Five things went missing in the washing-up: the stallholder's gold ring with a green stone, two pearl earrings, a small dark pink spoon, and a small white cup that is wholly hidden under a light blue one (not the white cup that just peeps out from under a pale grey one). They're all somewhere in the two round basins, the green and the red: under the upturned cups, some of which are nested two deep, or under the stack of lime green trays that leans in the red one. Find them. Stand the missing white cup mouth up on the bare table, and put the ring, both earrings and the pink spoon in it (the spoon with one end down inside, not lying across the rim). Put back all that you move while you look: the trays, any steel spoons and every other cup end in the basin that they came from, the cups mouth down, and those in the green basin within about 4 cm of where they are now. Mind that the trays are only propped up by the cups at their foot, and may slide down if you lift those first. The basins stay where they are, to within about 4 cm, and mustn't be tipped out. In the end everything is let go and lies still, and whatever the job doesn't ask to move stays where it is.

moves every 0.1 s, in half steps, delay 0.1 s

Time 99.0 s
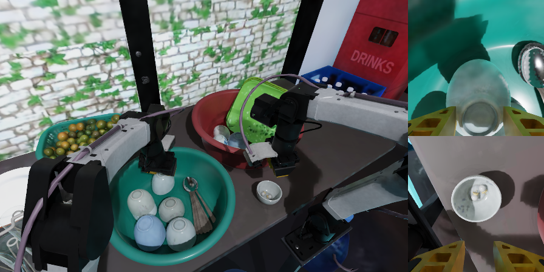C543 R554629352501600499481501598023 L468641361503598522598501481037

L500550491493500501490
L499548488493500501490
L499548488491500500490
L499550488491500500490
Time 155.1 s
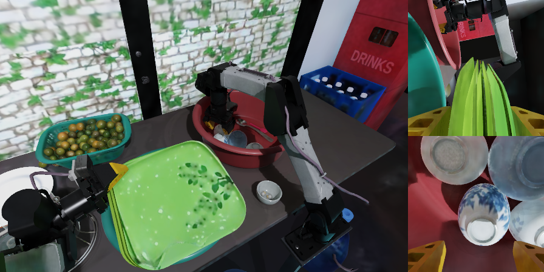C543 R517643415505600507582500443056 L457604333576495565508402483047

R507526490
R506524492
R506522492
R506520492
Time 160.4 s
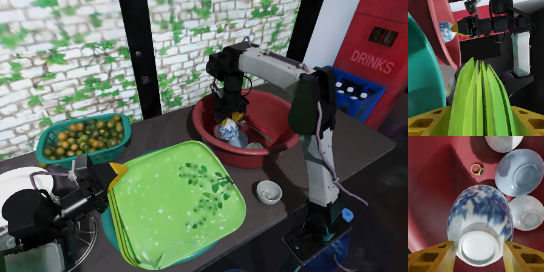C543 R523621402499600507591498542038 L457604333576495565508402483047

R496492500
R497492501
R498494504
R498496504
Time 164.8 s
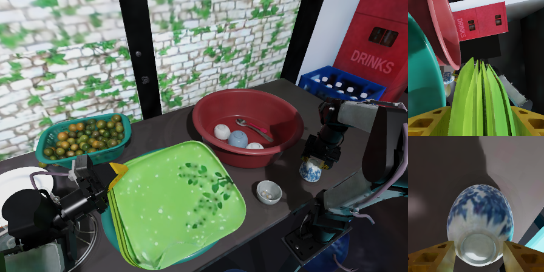C543 R597646375505599513582503443038 L457604333576495565508402483047

R502522481489500499490
R503512488494500499490
R503506493
R504504497
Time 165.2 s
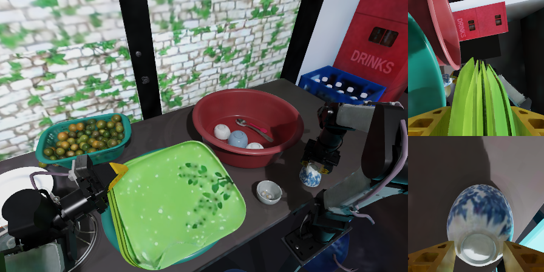C543 R597649372504600508582501443038 L457604333576495565508402483047

hold
hold
hold
hold
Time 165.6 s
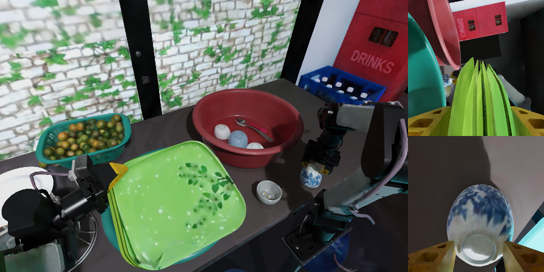C543 R598650372504600507582500443038 L457604333576495565508402483047

R500500500500500500518
R500500500500500500518
R498500499500500500516
hold
hold
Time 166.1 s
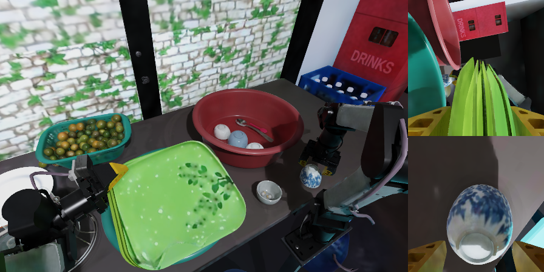C543 R598650372504600507582500443055 L457604333576495565508402483047

hold
R500480509503500499500
R503460517505500498500
R502444519507500499500
R503434521510500498500
R501402521510502498500
R500372520510502498500
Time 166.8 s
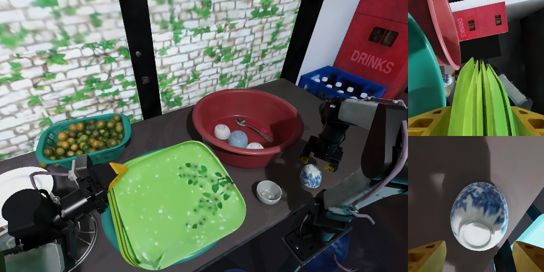C543 R598646372504600506582500443055 L457604333576495565508402483047

R480360537512506497500
R458366547513510500500
R437406550509512500500
R428442550505516503500
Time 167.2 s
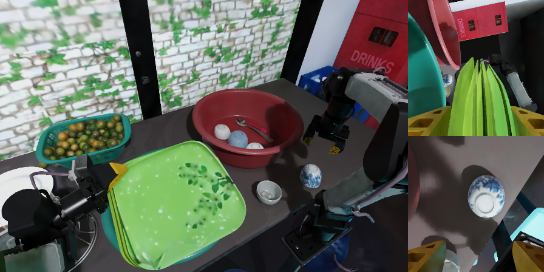C543 R594624375505600507582500443055 L457604333576495565508402483047

R425464547501518503500
R424474544502520501500
R422480545504520502500
R421484542504520502500
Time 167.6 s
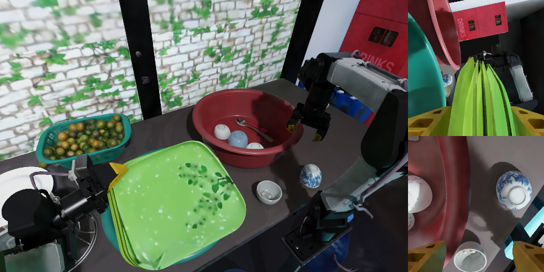C543 R583620382504600506581500441055 L457604333576495565508402483047

R447484528504516502500
R446484530502516501500
R437484535504514502500
R421486542503514504500
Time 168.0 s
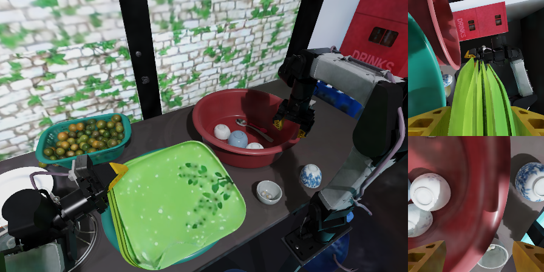C543 R571620387504600504577500436055 L457604333576495565508402483047

R444488529502512501500
R442486530504514502500
R434484533501512503500
R418486539501512503500
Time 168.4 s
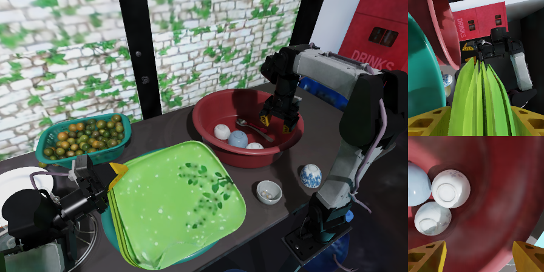C543 R562620393504600504575500434055 L457604333576495565508402483047

R441490528501510503500
R439490527501512503500
R433486531503512504500
R413488539502512505500
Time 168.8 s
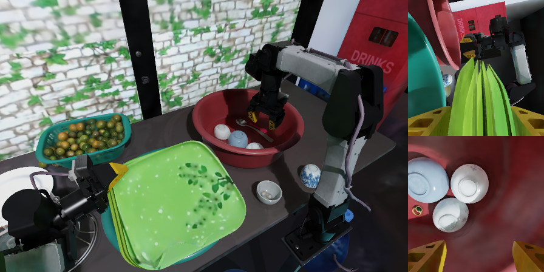C543 R554620397504600503573499431055 L457604333576495565508402483047

R438492524500510504500
R438492524500510504500
R430488527502510505500
R411490536503510508500
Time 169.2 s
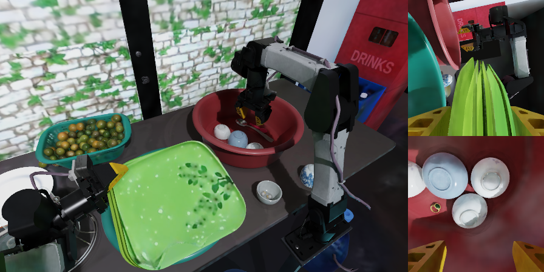C543 R543619404504600503570499428055 L457604333576495565508402483047

R433496522501508507500
R435504521503510508500
R429508524504512511500
R414514528504512511500
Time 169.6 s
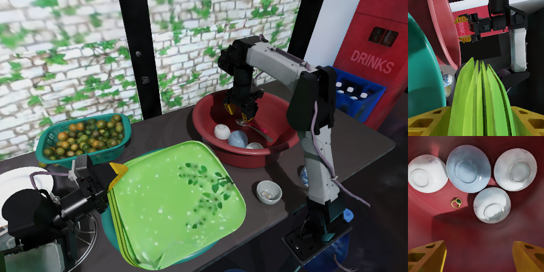C543 R533620409502600505567502426055 L457604333576495565508402483047

R424540522497512507500
R437558513491512505500
R447566509488512503500
R460570506490512502500
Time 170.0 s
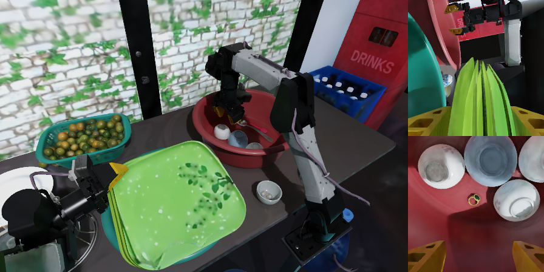C543 R523628413502600503564501423055 L457604333576495565508402483047

R467574500494510504500
R477574492494510504500
R487556481491506500500
R488542483492506503500
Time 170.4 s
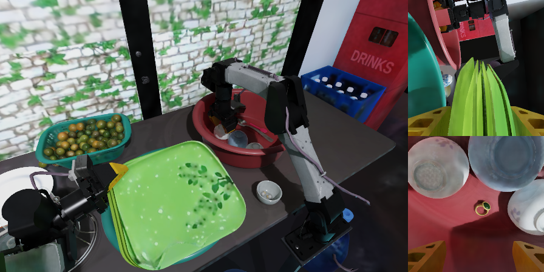C543 R520641415502600501560499420055 L457604333576495565508402483047

R486536487496504505500
R487536485496504505500
R490528484496504503500
R490518489
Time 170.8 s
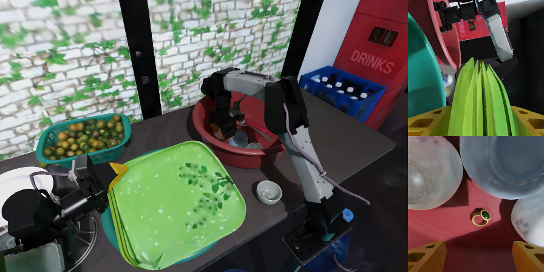C543 R520649415502600499558498419055 L457604333576495565508402483047

R489510490
R489508490
R489508490498504504500
R489508490
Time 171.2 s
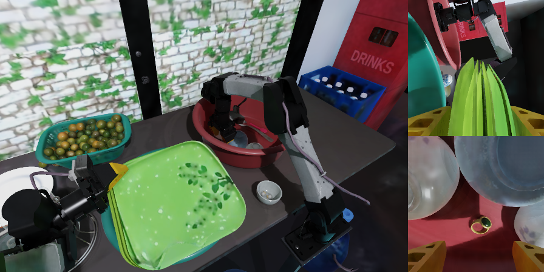C543 R520653415502600499558498418055 L457604333576495565508402483047

R488508492
R489506490
R489502490
R489498490
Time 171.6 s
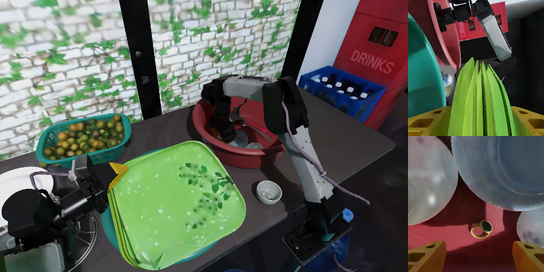C543 R520654415502600499557498418055 L457604333576495565508402483047

R489498490
R489498490
R489498490
R488496492
R490496493
R494496495
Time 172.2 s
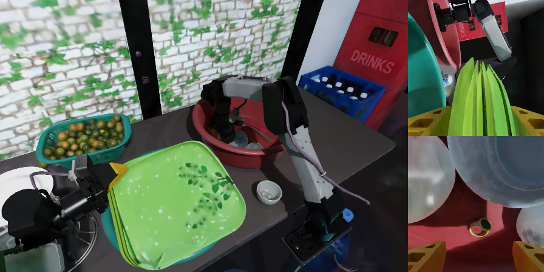C543 R520655414501600498556498417055 L457604333576495565508402483047

R496496498
hold
hold
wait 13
R499496502502500501481
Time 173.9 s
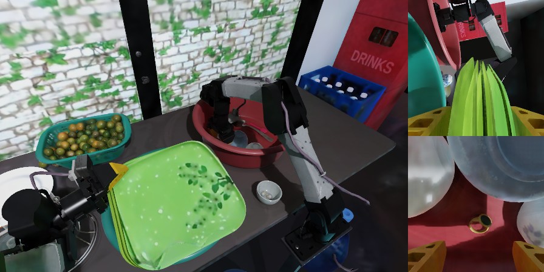C543 R519655413500600498556498417055 L457604333576495565508402483047

R499498502502500501481
R500496500500500500491
R500498500
R499498502
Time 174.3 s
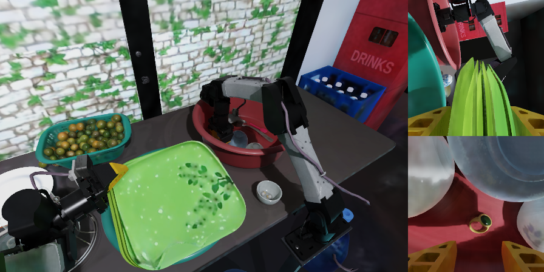C543 R519655413500600498556498417037 L457604333576495565508402483047

hold
R499512502
R499522502
R503532499
R508538493
R510538489495500497500
R509538491
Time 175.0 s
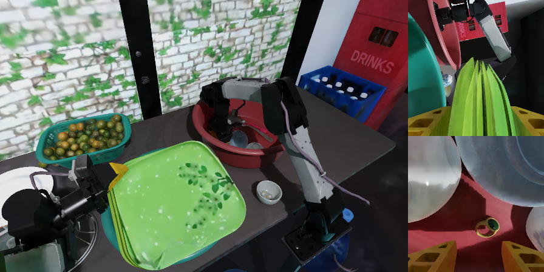C543 R518657415499600500556501417037 L457604333576495565508402483047

R510538489495500497500
R510538489495500497500
R510536489493500497500
R510530489493500497500
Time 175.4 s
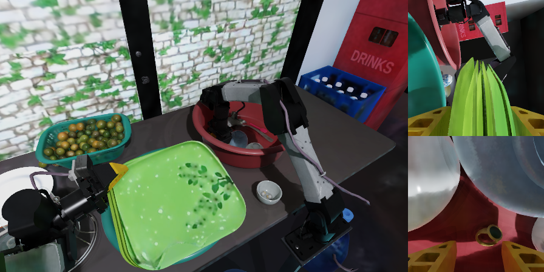C543 R518659415498600501556501417037 L457604333576495565508402483047

R510528489493500497500
R510528489493500497500
R510528489493500497500
R510528489493500497500
R510528489493500497500
R509524491495500497500
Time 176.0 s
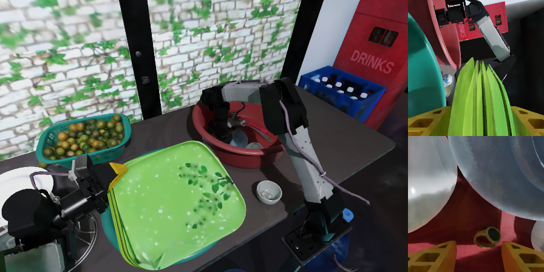C543 R518660414499600500556501417037 L457604333576495565508402483047

R507520494
R504516495
R503512499
R504510500
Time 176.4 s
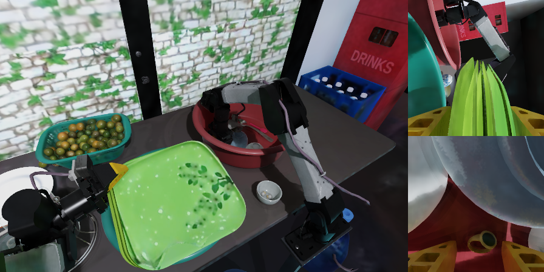C543 R519662413499600499556500417037 L457604333576495565508402483047

R502510501
R502506501
hold
hold
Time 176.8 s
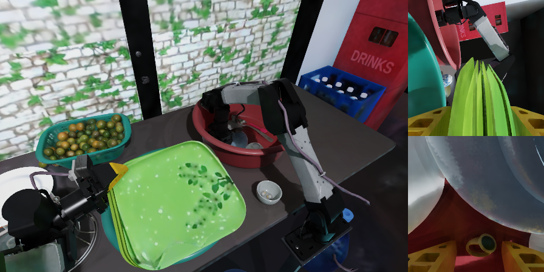C543 R519662413499600498556499417037 L457604333576495565508402483047

R500502500500500500495
R500502500498500499495
R501502498499500497493
R501502498499500497493
R500502500500500500493
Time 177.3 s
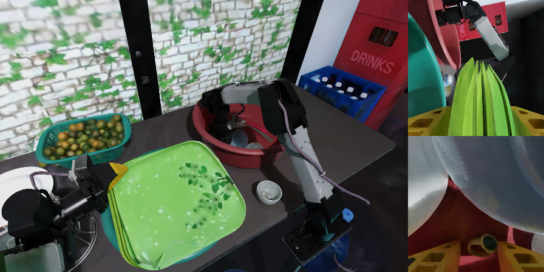C543 R518663413499600499556500417029 L457604333576495565508402483047

R502502501500500500493
R503502499499500497493
R502502496499500497493
R501502498498500499495
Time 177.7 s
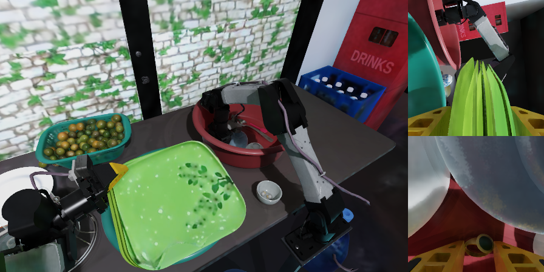C543 R518663414499600499556500417023 L457604333576495565508402483047

R503502499498500499495
R503502499498500499506
hold
hold
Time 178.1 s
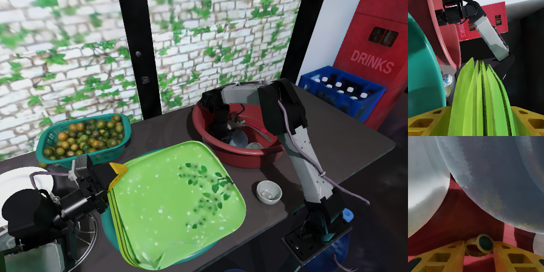C543 R518663414499600499556500417023 L457604333576495565508402483047

hold
R494488508504500502500
R488474516507500503500
R490458517507500503500
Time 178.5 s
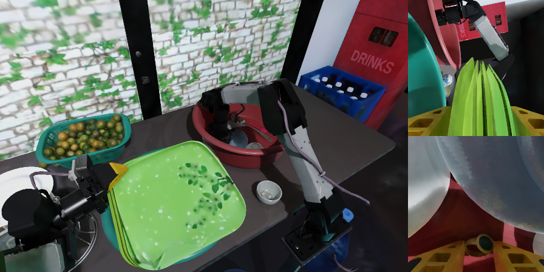C543 R518663414499600498557499418023 L457604333576495565508402483047

R491444515508500506500
R489400519510500507500
R488360521512500508500
R483334527516500512500
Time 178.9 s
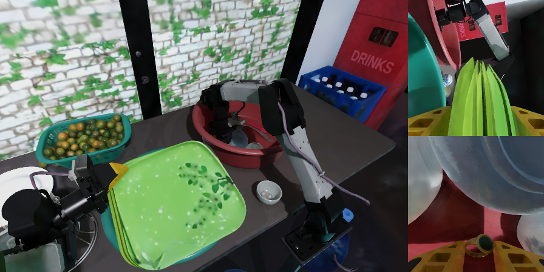C543 R519656412502600494557494418023 L457604333576495565508402483047

R481332526516500512500
R485338524526500519500
R484350521537502526500
R506374487526500519500
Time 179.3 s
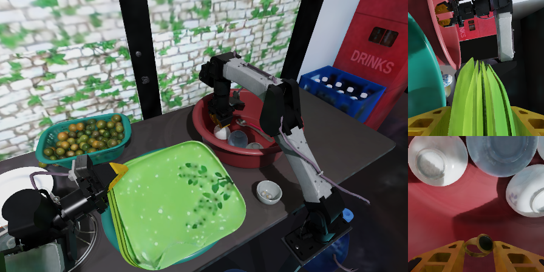C543 R518635414499600498557499418023 L457604333576495565508402483047

R522368462522498515500
R530382450515498511500
R535414439508498506500
R540444428502496501500
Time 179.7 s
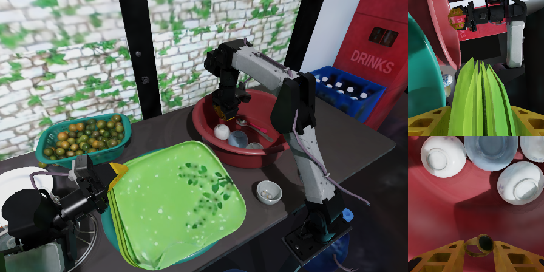C543 R521622410496600503557505418023 L457604333576495565508402483047

R543456421498496499500
R526454444504496502500
R524452443508494506500
R531458433508494506500
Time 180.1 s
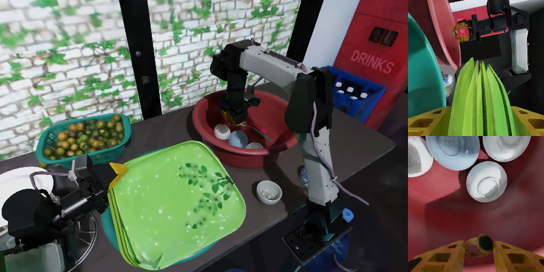C543 R528622400500600497557498418023 L457604333576495565508402483047

R539456421510494507500
R524454449513496510500
R524458447513494510500
R530468441511494510500
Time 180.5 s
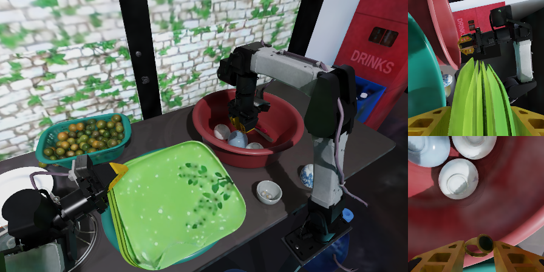C543 R534620389502600495559494420023 L457604333576495565508402483047

R537470425511494510500
R523464447513496510500
R523466447513496510500
R529476438511496510500
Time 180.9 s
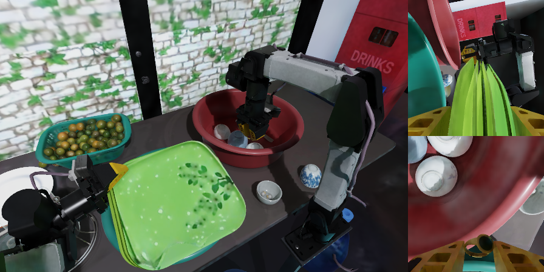C543 R540619380502600494561494421023 L457604333576495565508402483047

R537478425511494510500
R524472447513496510500
R524474447513496510500
R531484437509496509500
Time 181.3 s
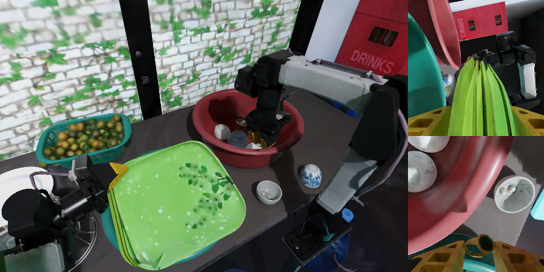C543 R546618369502600495563495422023 L457604333576495565508402483047

R539484426509496509500
R526480448511498510500
R525504452507500508500
R525532452506500507500
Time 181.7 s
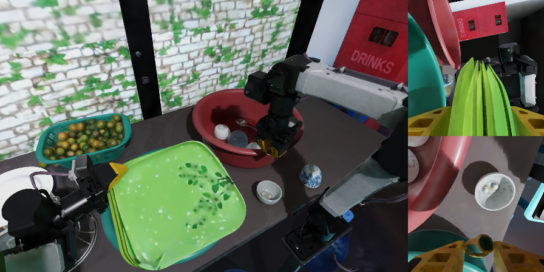C543 R551618360502600496565496424023 L457604333576495565508402483047

R526540448506500507500
R512548470509502509500
R501560487511502510500
R499566493507504508500
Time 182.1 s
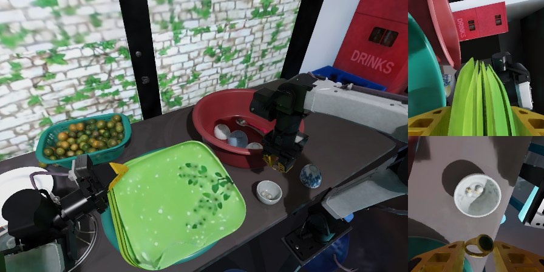C543 R555627353502600495566495425023 L457604333576495565508402483047

R502546492506502507500
R498534495507502508500
R496530500509502509500
R496530498509502509500
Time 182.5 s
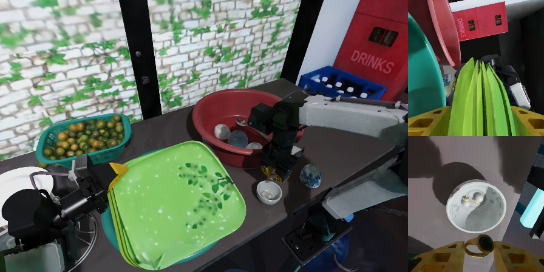C543 R555637353503600495566494425023 L457604333576495565508402483047

R496524498509502509500
R496518500509502509500
R496512500509502509500
R493510501507502508500
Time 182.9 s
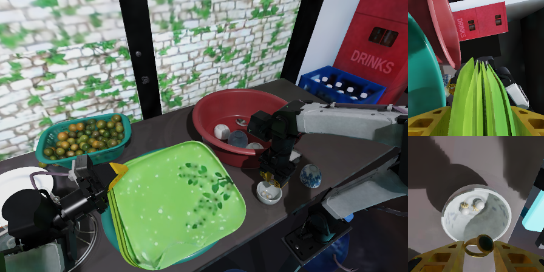C543 R555642352503600495566494425023 L457604333576495565508402483047

R493508501507502508500
R493510501507502508500
R496512500507502508500
R495506502507502508500
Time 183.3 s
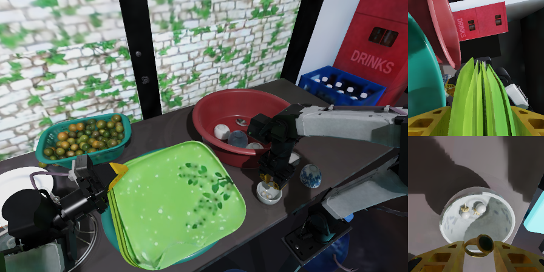C543 R555645352502600495566495425023 L457604333576495565508402483047

R493500501507502508500
R492496503507502508500
R493496501506502507500
R493496501507502508500
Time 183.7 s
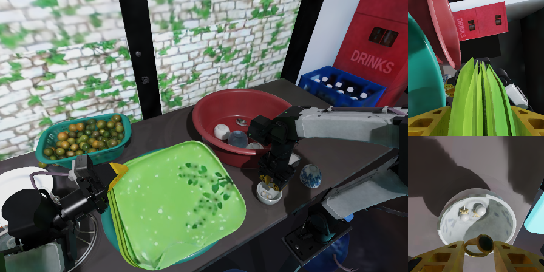C543 R556646352502600496566495425023 L457604333576495565508402483047

R493496501507502508500
R495494502506502505500
R495494502505502504500
R497496501
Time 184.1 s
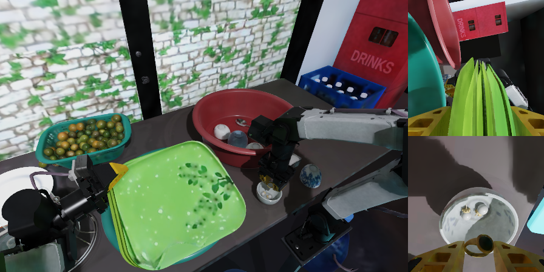C543 R555646352500600497566498425023 L457604333576495565508402483047

hold
hold
hold
hold
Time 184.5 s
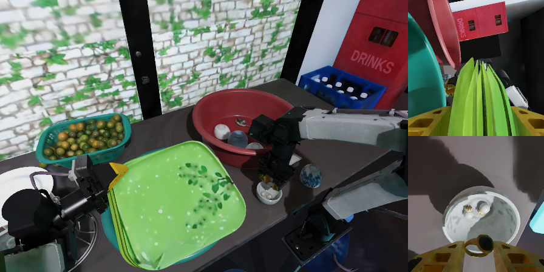C543 R555645352499600499565499424023 L457604333576495565508402483047

R500516500
R500528500
R504532497
R504530497
R504526497
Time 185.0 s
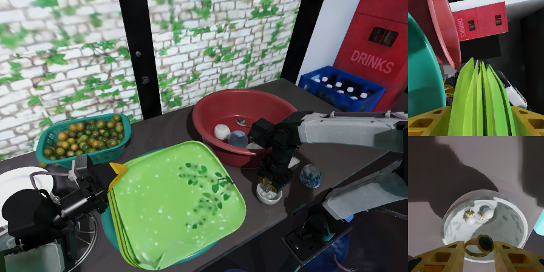C543 R554649353498600500565501424023 L457604333576495565508402483047

R504524497
R504522497
R504522497
R504522497
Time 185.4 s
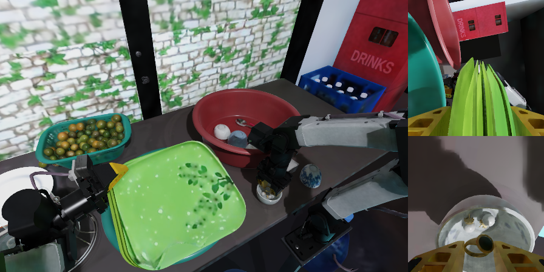C543 R554653353498600500565501424023 L457604333576495565508402483047

R505516498
R505510498
R503506499
R503506499
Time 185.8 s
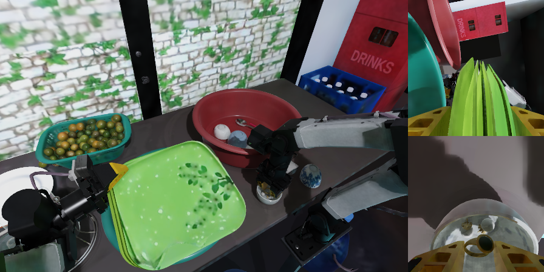C543 R555654353498600500565501424023 L457604333576495565508402483047

R503504499
R503504499
hold
hold
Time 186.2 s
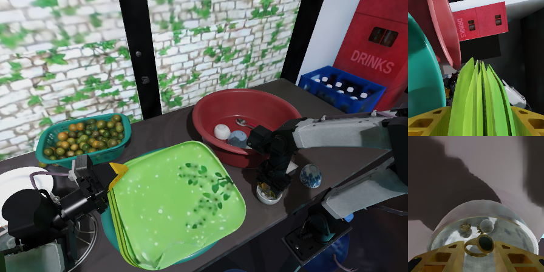C543 R555655352499600499565500424023 L457604333576495565508402483047

hold
hold
R502500501500500500514
R500500500500500500509
hold
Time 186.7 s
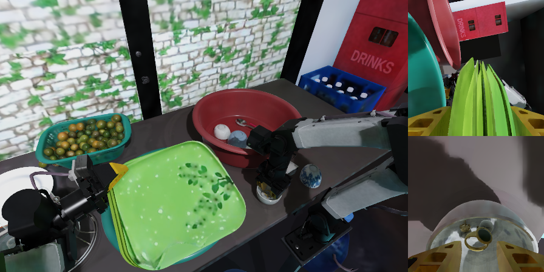C543 R555655352499600499565499424031 L457604333576495565508402483047

hold
hold
hold
hold
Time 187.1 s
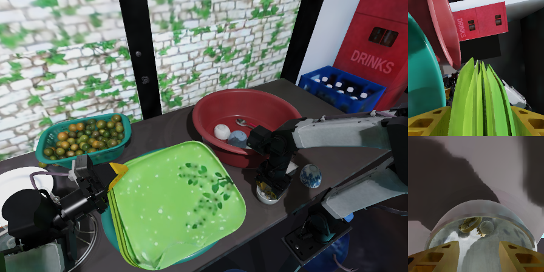C543 R555655352499600498565499424032 L457604333576495565508402483047

R494480508502500501500
R489462515505500504500
R485446517506500505500
R483436518507498508500
R485404517507498508500
R486376516507500508500
